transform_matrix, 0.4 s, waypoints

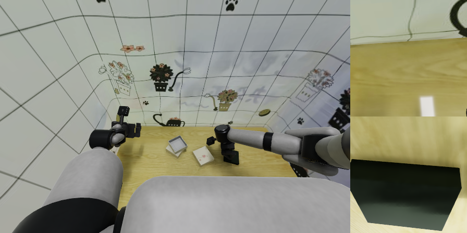R 407 -249 43, -22 -37 -90, 95 -28 -11, 88. L 467 289 179, 74 -8 -67, -9 -100 1, 89. Base. Camera 63 58 686, 69 1 -72, 1 -100 0
right matrix: 0.214 0.952 -0.219 0.407 0.885 -0.284 -0.369 -0.249 -0.414 -0.115 -0.903 0.043; gripper: 0.088
left matrix: 0.667 -0.091 0.740 0.467 -0.053 -0.996 -0.075 0.289 0.744 0.011 -0.669 0.179; gripper: 0.089
base: 0.000 0.000 0.000

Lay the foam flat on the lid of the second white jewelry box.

right matrix: 0.214 0.952 -0.219 0.407 0.885 -0.284 -0.369 -0.248 -0.414 -0.115 -0.903 0.037; gripper: 0.090
left matrix: 0.666 -0.098 0.739 0.467 -0.052 -0.995 -0.086 0.289 0.744 0.019 -0.668 0.179
